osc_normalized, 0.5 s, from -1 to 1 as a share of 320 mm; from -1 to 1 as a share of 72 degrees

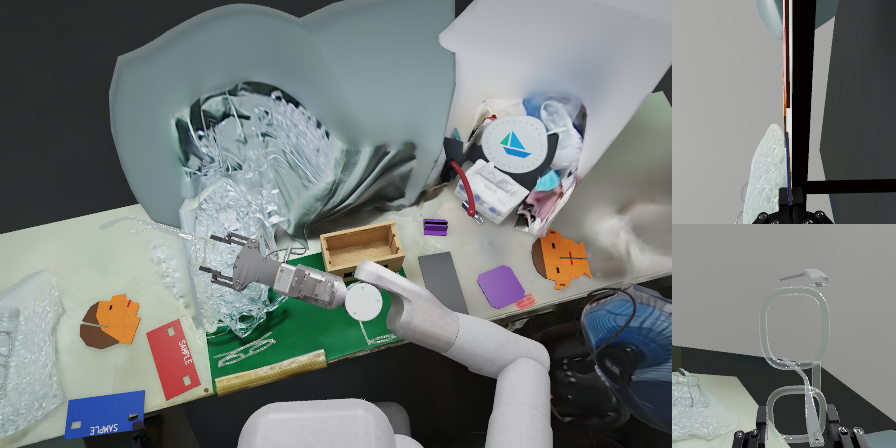R 384 173 409, 32 93 15, 88 -36 31, 46. L 159 427 1, 95 32 0, 0 0 -100, 3. Camera 73 -12 1133, 44 -2 -90, -6 -100 -1

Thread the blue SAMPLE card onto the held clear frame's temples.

[-0.014, 0.009, 0.011, -0.004, -0.033, -0.005, 0.99, 0.000, 0.000, 0.000, 0.000, 0.000, 0.000, 1.00]
